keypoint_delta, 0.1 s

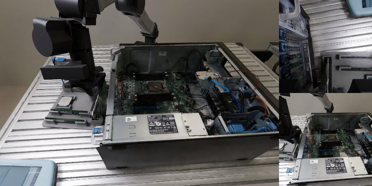R -137 340 321, 5 93 -37, -99 8 7, 28. Camera 451, 1 73 69, 100 -2 0

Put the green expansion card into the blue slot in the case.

R501497501493500498502499497
